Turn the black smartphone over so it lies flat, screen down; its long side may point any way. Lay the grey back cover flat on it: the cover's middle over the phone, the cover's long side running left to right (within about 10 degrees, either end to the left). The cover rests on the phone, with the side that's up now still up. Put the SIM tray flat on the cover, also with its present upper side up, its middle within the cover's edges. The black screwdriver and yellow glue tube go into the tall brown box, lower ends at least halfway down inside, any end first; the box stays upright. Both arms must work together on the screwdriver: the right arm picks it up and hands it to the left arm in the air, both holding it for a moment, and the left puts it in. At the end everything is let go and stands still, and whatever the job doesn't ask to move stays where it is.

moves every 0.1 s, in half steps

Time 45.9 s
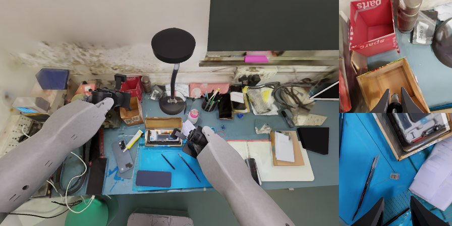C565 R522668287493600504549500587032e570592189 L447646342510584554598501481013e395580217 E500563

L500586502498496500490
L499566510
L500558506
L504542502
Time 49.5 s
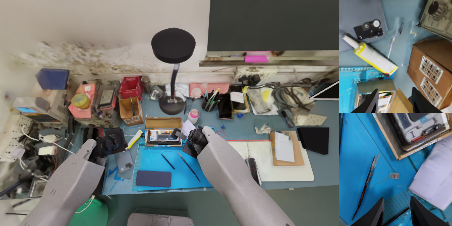C565 R523668287493600504549500587032e570592188 L442661298501591541468461586040e403607174 E500563

L506564447491434483500
L511568451495436478500e648526432
L515564459496448476500e654518440
L514560467501452478500e657508447
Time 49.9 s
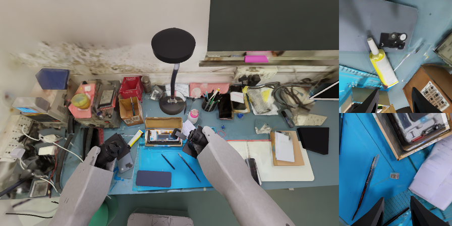C565 R523668287493600504549500587032e570592188 L441668294497591541437466570040e421611166 E500563

L514556469501458480500e638500459
L516554469499466482500e616494466
L518538473497480488500e577494477
L521520481498492494500e539494487
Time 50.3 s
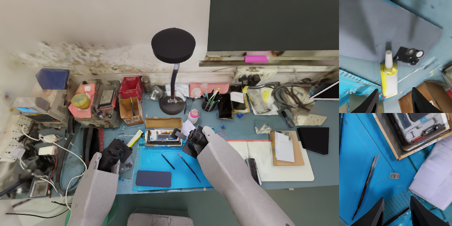C565 R523668287493600504549500587032e570592188 L442676290497592540423473557040e438611161 E500563

L518504493
hold
L492498501
L496498498
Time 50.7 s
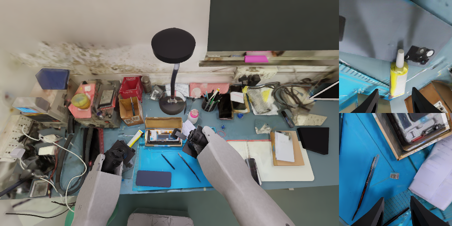C565 R523668287493600504549500587032e570592188 L444677289498592540423473558040e439611161 E500563

hold
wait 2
L495512510
L491526521
L491534521
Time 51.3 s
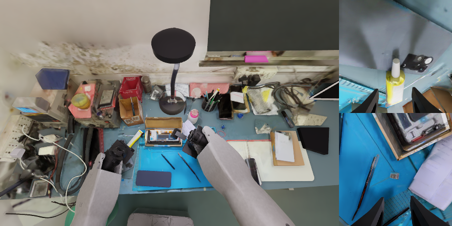C565 R523668287493600504549500587032e570592188 L441681291497592540423472558040e439610163 E500563

L499528522500502498500
L505518516e519490521
L503512510e519492515
L506508506
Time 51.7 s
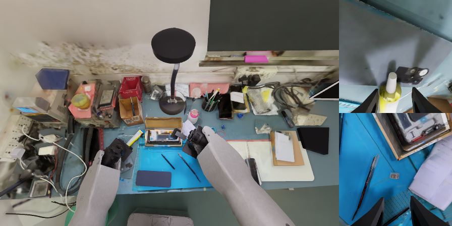C565 R523668287493600504549500587032e570592188 L438685294496592539423472558040e440609166 E500563

L514506505
L510504505
L506504506
L506500506500500498476
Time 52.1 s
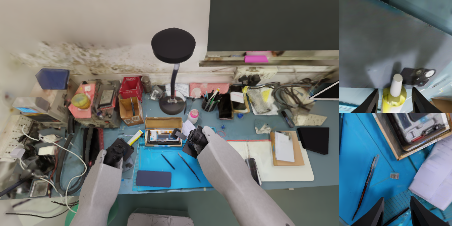C565 R523668287493600504549500587032e570592188 L440687294497592539424472558035e441609168 E500563

L506498504500500498476
L506496502500500498486
L506496502500500498489
L506494502502500500489
L506494502502500500489
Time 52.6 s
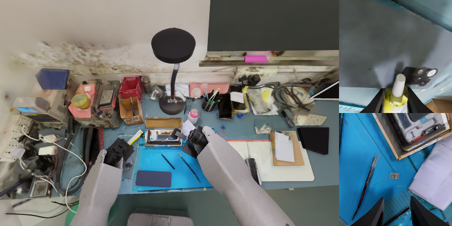C565 R523668287493600504549500587032e570592188 L440687294497592539424473558027e441609168 E500563

L506476500
L502458500
L498432506500512504490
L499420508499524510490
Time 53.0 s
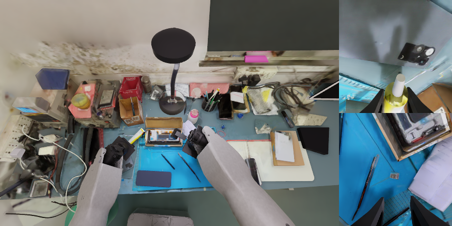C565 R523668287493600504549500587032e570592188 L444678295500592539427474563027e439609167 E500563

L487416515499542520490
L475420522502556526490
L472428528508568530490
L474432532512576529490e352484534
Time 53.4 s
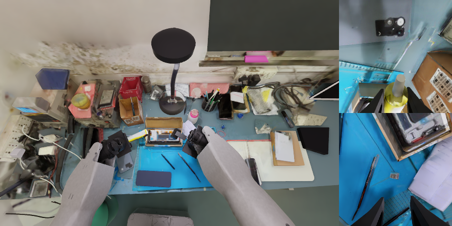C565 R523668287493600504549500587032e570592188 L444666297503592540459465584027e422610170 E500563

L478436530514578529490e331468545
L484438527514586529490e319452558
L484432529516598533490e318438566
L482424533516608535490e327426574
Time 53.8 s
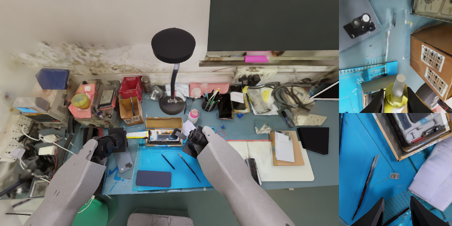C565 R523668287493600504549500587032e570592188 L445659301508590544497456590027e402606176 E500563

L482418537519612545490e341418581
L483412539521612551490e355412584
L485406545526600564490e381412586
L487402551533586574490e405414585
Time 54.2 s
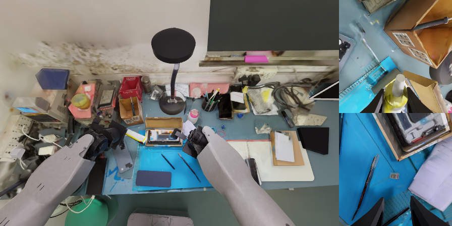C565 R523668287493600504549500587032e570592188 L445649305510587548554455571027e384596187 E500563

L494400557539570578490e429420583
L500402558541560573490e453430571
L508412556539556570490e470442562
L510422553536550562490
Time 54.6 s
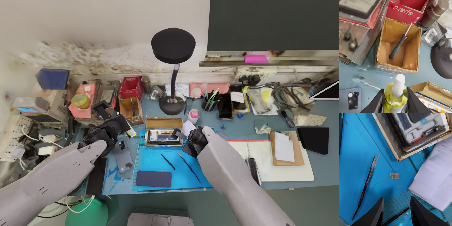C565 R523668287493600504549500587032e570592189 L446635314494574567593480531027e375585199 E500563

L504436562531540550490
L503442568529536542490
L492454589526526524490
L483464605523516509490e520488529
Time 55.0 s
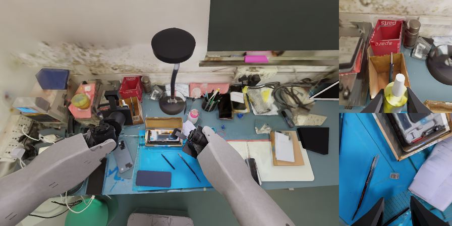C565 R523668287493600504549500587032e570592189 L448627327497559581600499504027e375579207 E500563

L478474598518508501490e528498522
L485492573512506501490
L505506540506508500490
L506498530506506500490
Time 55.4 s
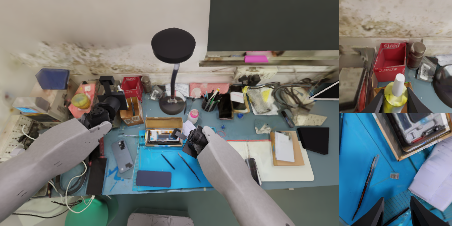C565 R523668287493600504549500587032e570592189 L444625341500552585600500501027e378578210 E500563

L503494516
L499490510
L500492504
L502492504
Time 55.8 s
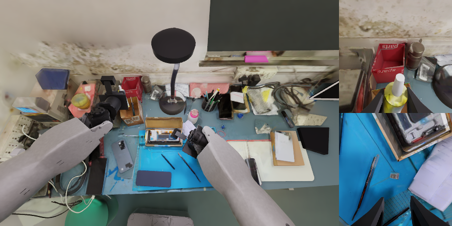C565 R523668287493600504549500587032e570592189 L444626342500552586600500500027e379578211 E500563

L502492502
L502492502
L502494502
L500496502
L502496502
L502496500
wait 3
L496518500496498500490
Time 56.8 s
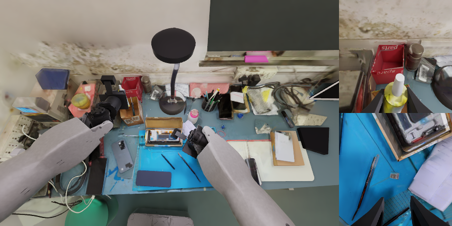C565 R523668287493600504549500587032e570592189 L444626342500551586600500500027e379578211 E500563

L496540498492498501490
L496568496486500501490
L496584494482500501490
L493592492480500501490
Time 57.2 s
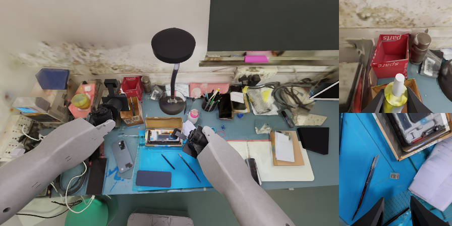C565 R523668287493600504549500587032e570592189 L442637343499557582600501500027e383579212 E500563

L497592492480500499490
L500578494482500499490e542520499
L500566496484498499490e542516501
L504556498484498499490
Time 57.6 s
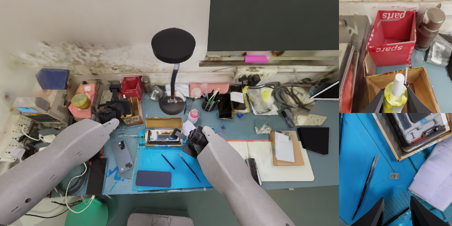C565 R523668287493600504549500587032e570592189 L441651343499566575600500501027e390582213 E500563

L508558493482500501490
L504544496486500501490
L504528504490500499490
L502518504492500499490
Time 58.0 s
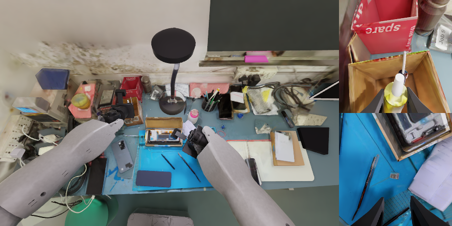C565 R523668287493600504549500587032e570592189 L442660342499573569600501500027e395583214 E500563

L500512502494500500490
L500504500496500500514
L500502498498500498513
L502500498500500498510
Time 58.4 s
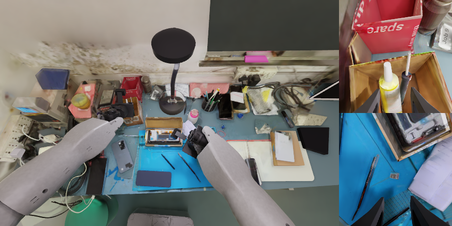C565 R523668287493600504549500587032e570592189 L442661343499574568600501500037e397582215 E500563

L502502496
L502502496
L500502496
L499484488
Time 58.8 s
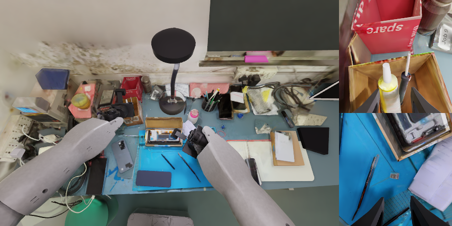C565 R523668287493600504549500587032e570592189 L442661343500574568600500500038e396582215 E500563

L499466478
L506442466
L491434458
L496446434e444514450
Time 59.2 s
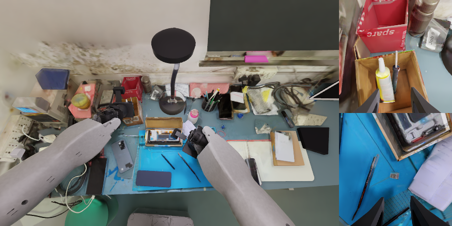C565 R523668287493600504549500587032e570592188 L445648337500573568600499500038e388583211 E500563

L506460415e452524437
L522496386
L529522368
L513544369492492499540
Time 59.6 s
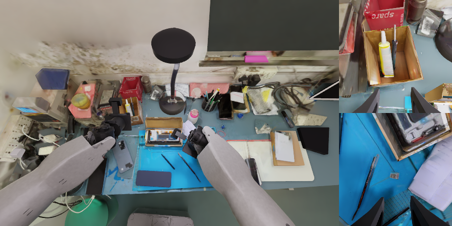C565 R523668287493600504549500587032e570592188 L447645318499573568600500501044e380588198 E500563

L492554378488480499540e494546412
L471568394486470497538e510550411
L457578399486464497519e516548411
L457592393484464495508
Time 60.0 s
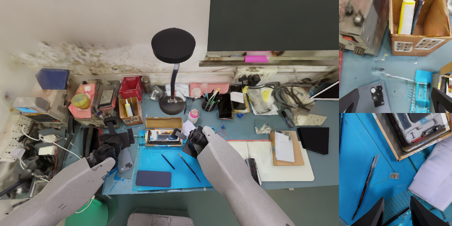C565 R523668287493600504549500587032e570592188 L439656300487578561597499522088e381596184 E500563

L457596393482464495500
L468592410484470495500e629586355
L466598414484466495500e645580362
L476608417484472495500e625560389
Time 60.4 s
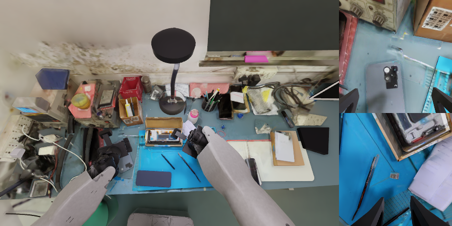C565 R523668287493600504549500587032e570592188 L434666291480581555593498537089e392605168 E500563

L481610425486480497500e599540415
L494594438488490499500e568524441
L511560461492500499500
L513518489
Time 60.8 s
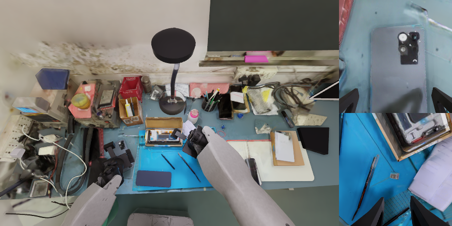C565 R523668287493600504549500587032e570592189 L434683280478586547591500542089e404610158 E500563

L499490512e512500501
L493488511e510500501
L500496502
L506500498
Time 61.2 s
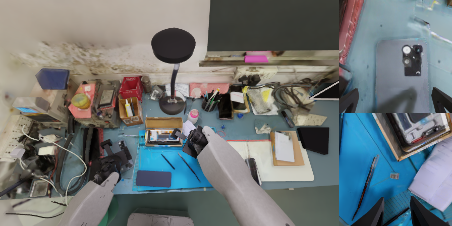C565 R522668287493600504549500587032e570592189 L431681283477585548590500543089e404610158 E500563

L508498497
hold
hold
hold
L506512502500498500500
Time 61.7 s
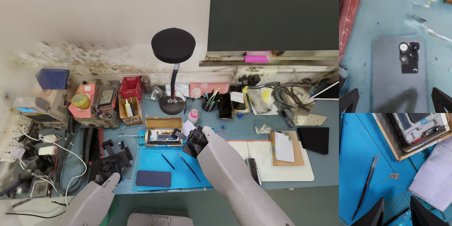C565 R522668287493600504549500587032e570592189 L432681282477585548590500543089e405610158 E500563

L512526503500496500500
L510526501e544504499
L506516502e544504493
L508510499
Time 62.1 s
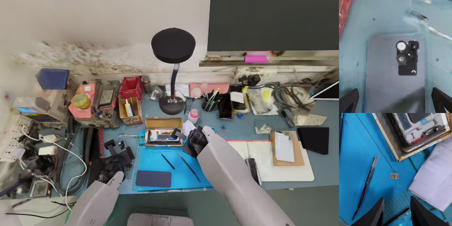C565 R522668287493600504549500587032e570592189 L434685283477584548589499545089e411611158 E500563

L508512495
L498512496
L494510498e530502492
L496506500500500502470e530502492
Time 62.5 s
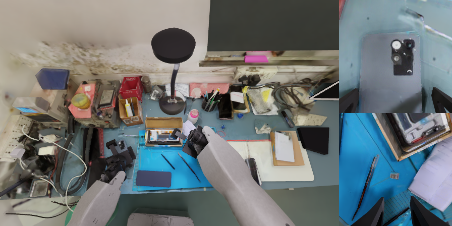C565 R523668287493600504549500587032e570592189 L432686284476584549590500544083e413612158 E500563

L499506492498498500470
L515506489498502498482
L506504494
hold
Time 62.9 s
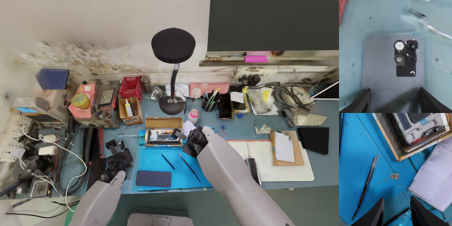C565 R522668287493600504549500587032e570592189 L433686284476584549590500544058e415612157 E500563

L498502496
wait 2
L500480498
L500460496
L513442491500508500500e518502471
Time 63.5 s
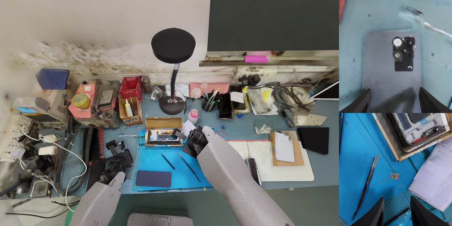C565 R522668287493600504549500587032e570592189 L435683282478585548591500542058e415612155 E500563

L521430491502516500500e518502463
L535450482502540500500
L554472474500562498500
L544486467500572504500
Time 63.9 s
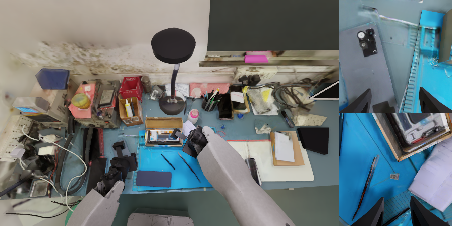C565 R522668287493600504549500587032e570592189 L448676278497585552599496513058e409611151 E500563

L512490469503570508500
L520488473505574508500e356458532
L540488469502580504500e357448552
L548484471504584504500e363438573
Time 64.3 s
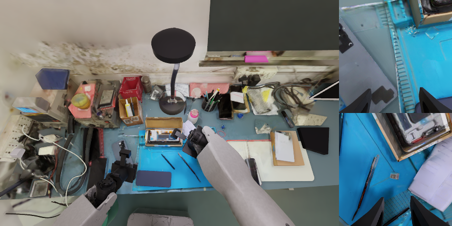C565 R522668287493600504549500587032e570592189 L452677270516586549596498473058e388606154 E500563

L548480473504588504500e370430591
L546480471504592504500e383424604
L540482473506592506500e401422611
L535480480506590506500e423424613
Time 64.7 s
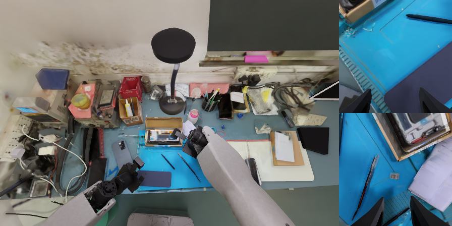C565 R522668287493600504549500587032e570592189 L464677262538585536572497430058e373597167 E500563

L543480481506588504500e449432614
L549480481506590502500e469438612
L556482474506594502500e489444611
L557486476506596502500e505450610
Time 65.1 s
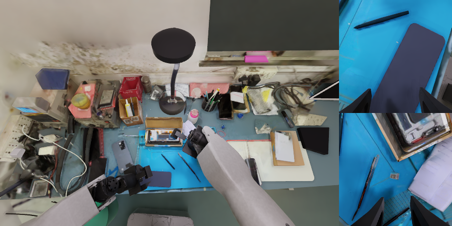C565 R522668287493600504549500587032e570592189 L473676255551584515533497406058e368589182 E500563

L553488478506596502500e521456609
L540500491506574502500e530472584
L532512502506548502500e534488558
L521510517506516502500
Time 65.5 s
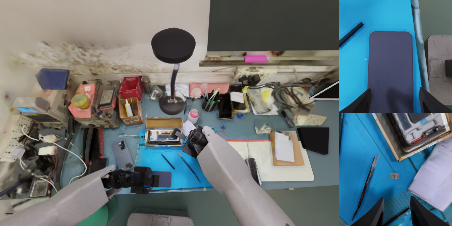C565 R522668287493600504549500587032e570592189 L479678252553585496494499400058e372585194 E500563

L511508513
L504504502
hold
L496498504
